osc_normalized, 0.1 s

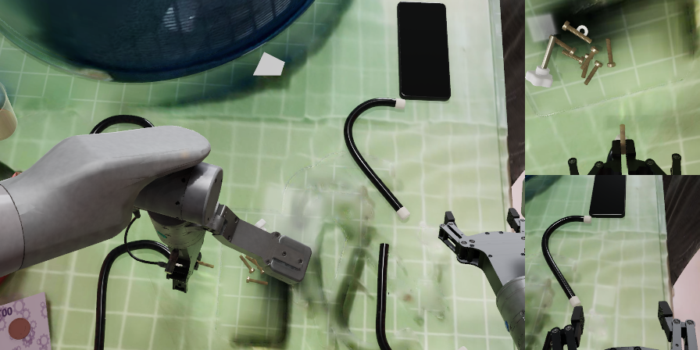R 462 -223 115, 81 11 -58, 12 -99 -2, 70. L 412 131 53, 0 0 -100, -97 23 0, 5. Camera 148 25 965, 39 2 -92, 6 -100 0

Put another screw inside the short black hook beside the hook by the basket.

[0.000, 0.000, 0.000, 0.000, 0.000, 0.000, -1.00, 0.001, 0.143, -0.008, 0.006, -0.001, -0.003, 1.00]
